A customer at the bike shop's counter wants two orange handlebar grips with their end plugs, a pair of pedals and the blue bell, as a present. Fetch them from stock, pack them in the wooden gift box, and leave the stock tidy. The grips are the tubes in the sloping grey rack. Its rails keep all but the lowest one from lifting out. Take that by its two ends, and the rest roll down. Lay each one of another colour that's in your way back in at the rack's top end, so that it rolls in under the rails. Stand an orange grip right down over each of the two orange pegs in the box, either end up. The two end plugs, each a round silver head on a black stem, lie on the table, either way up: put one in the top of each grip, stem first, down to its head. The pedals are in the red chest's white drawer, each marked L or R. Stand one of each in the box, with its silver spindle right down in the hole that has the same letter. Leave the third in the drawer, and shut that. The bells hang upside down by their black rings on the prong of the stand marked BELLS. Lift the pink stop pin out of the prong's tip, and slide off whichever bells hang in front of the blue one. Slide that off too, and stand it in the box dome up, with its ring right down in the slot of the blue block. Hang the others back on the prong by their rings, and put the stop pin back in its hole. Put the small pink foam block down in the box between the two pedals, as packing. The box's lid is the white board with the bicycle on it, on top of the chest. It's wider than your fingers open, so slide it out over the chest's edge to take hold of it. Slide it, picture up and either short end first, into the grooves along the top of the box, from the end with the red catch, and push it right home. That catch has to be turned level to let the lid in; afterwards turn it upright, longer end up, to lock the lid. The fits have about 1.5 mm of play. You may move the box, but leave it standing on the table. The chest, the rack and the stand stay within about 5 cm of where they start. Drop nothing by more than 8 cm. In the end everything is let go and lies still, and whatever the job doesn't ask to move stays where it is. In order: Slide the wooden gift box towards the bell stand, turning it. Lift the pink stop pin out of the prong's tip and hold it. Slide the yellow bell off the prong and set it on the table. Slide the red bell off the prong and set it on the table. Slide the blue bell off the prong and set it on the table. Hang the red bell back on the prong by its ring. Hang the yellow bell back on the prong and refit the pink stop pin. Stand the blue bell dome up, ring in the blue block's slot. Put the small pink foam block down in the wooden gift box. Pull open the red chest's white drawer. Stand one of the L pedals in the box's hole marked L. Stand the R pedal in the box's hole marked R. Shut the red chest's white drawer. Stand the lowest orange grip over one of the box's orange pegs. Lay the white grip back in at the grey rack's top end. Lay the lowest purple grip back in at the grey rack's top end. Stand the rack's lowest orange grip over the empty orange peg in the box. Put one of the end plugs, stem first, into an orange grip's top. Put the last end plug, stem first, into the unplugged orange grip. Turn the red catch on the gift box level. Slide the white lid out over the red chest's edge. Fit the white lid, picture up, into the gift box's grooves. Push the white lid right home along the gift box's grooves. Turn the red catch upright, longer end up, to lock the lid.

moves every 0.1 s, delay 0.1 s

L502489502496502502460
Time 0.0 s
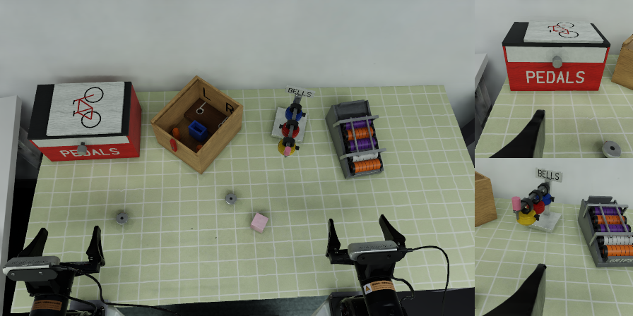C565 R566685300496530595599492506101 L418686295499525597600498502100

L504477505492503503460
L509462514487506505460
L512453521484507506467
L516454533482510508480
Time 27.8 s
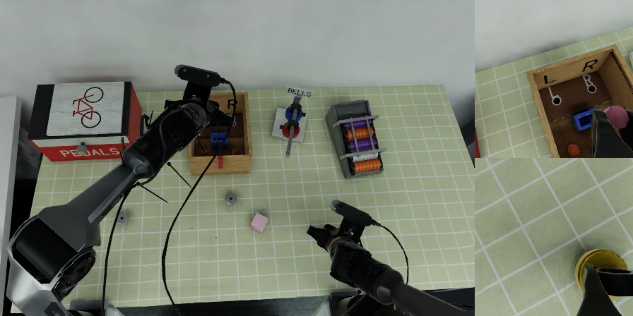C565 R564718299519589541590501456031 L487674362519575564596500471015

R501503497499500500523
R501503497499500500523
R501503497499500500516
R501503497
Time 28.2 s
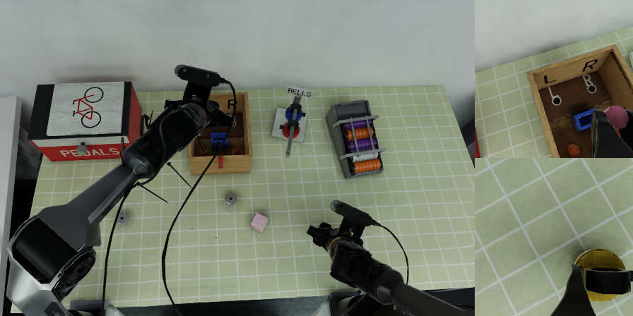C565 R564718299519589541590501456051 L487674362519575564596500471015

R501503497
R501503497
R502503497
R499492492
R496481488
R488469495498499499500
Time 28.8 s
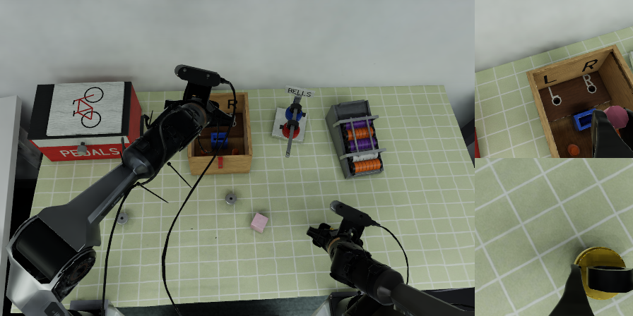C565 R564717298519589541590501457052 L487674362519575564596500471015

R482461505498499499500
R478465518498498500500
R477472526498497500500
R478479530498497500500
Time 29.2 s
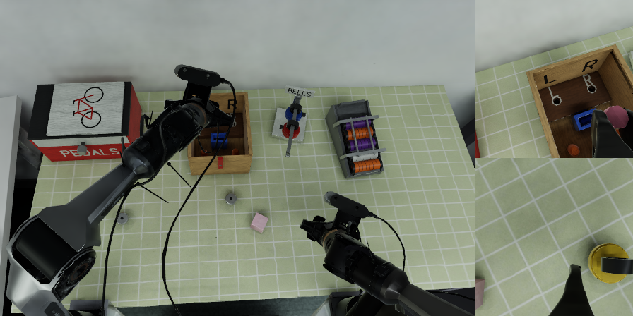C565 R557706301517590541591501459052 L487674362519575564596500471015

R481483532498497500500
R483484534498497500500
R483486534498497500500
R483485537499496500500
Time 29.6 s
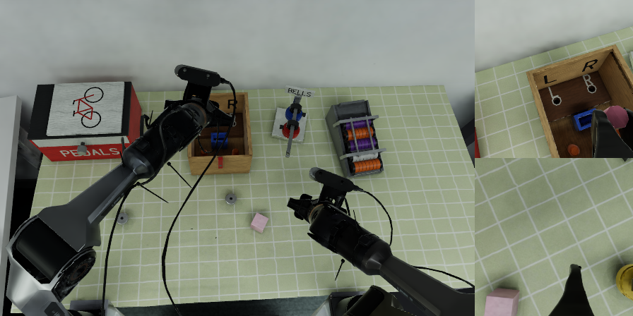C565 R551701311516590540592500462052 L487674362519575564596500471015

R484487538499496500500
R486488539499496500500
R488489540500497501500
R489490541500497501500
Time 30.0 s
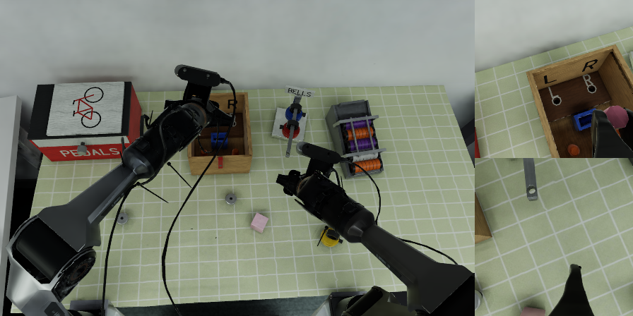C565 R545697323515591540594499466052 L487674362519575564596500471015

R490490542500496500500
R492492543500496500500
R494493543501496500500
R496494542501496500500
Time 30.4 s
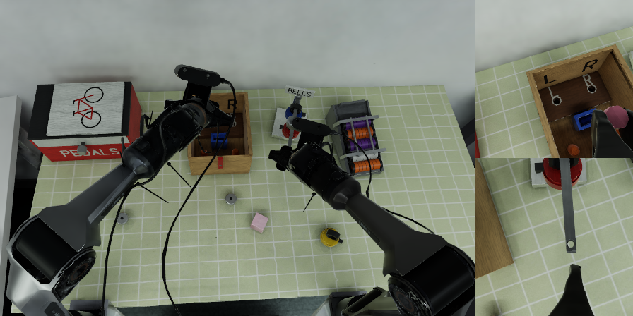C565 R541694339513590541596499471052 L487674362519575564596500471015

R498495540501496500500
R499495537501497501500
R499496532501497501500
R499496523
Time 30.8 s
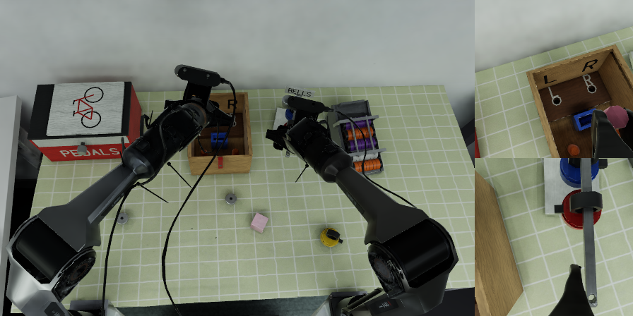C565 R540694352512590541597498475052 L487674362519575564596500471015

R500497519
R501497516501499501500
R501497515
R501497513501499501500
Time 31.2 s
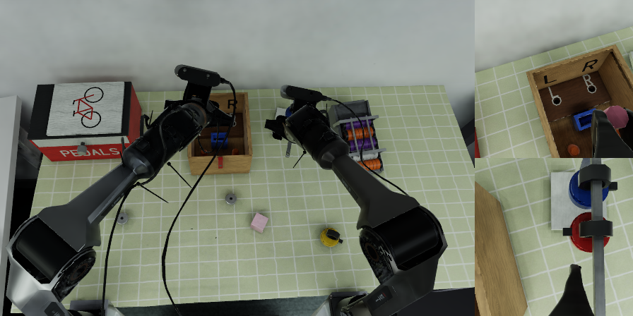C565 R539694357511590542597499477052 L487674362519575564596500471015

R501497512
R501497508
R500497508
R500497509501499501500
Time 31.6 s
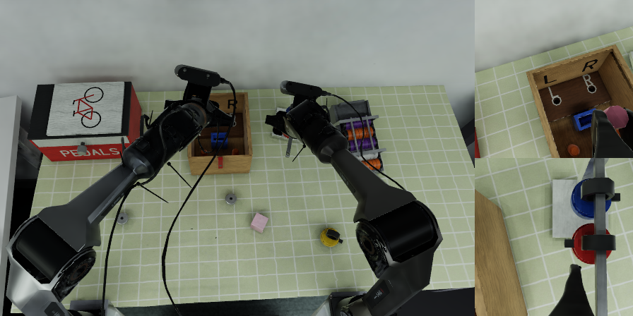C565 R540694360511590542597498478052 L487674362519575564596500471015

R501497510
R501497507
R501496505
R500496503
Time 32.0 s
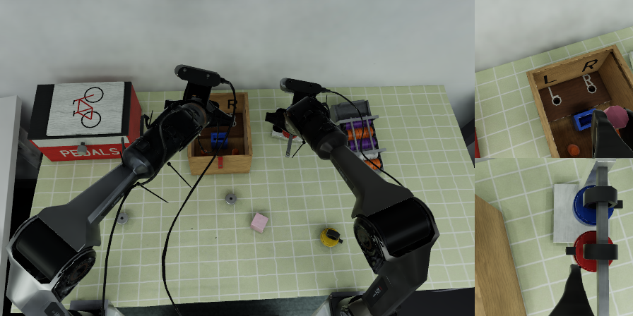C565 R540695363511590542598498479052 L487674362519575564596500471015

R500496502
R500497502
R500497502
R500496502
R500497502
R500497502
R500497502
R500497502
R500497502
R500497502
R500497501
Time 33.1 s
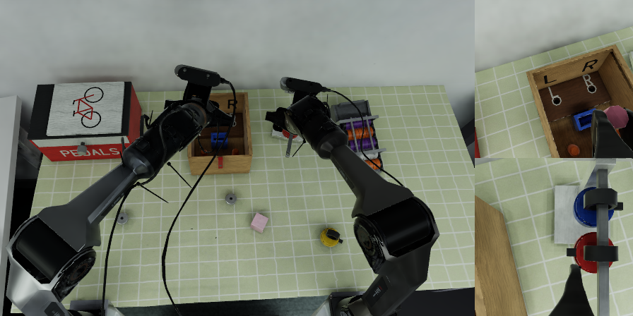C565 R540694363510590542598499479052 L487674362519575564596500471015

hold
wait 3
R501505503
R501510506
R502515508
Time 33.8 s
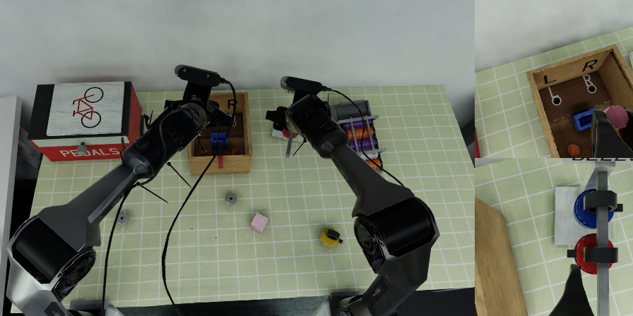C565 R540694363510590543598499478052 L487674362519575564596500471015

R502517509
R502518509
R502518509501501500500
R502516507
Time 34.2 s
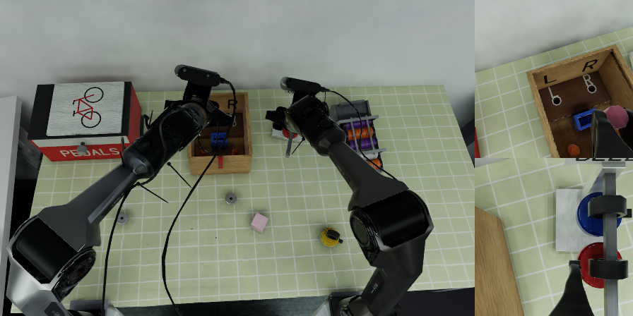C565 R540698366509590543598500478052 L487674362519575564596500471015

R503514505
R503510502
R503507500
R502505499
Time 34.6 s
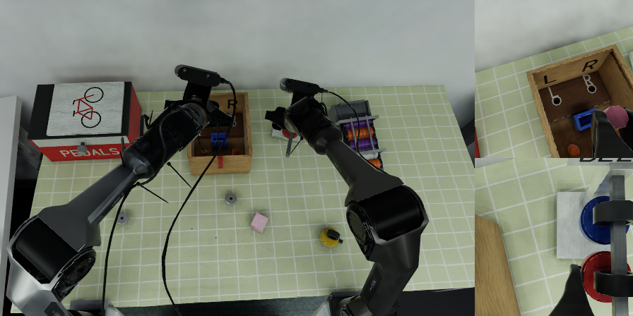C565 R540702368509590543598501478052 L487674362519575564596500471015

R502505499
R501504499500500499467
R501503500500500499467
R500502500500500500479
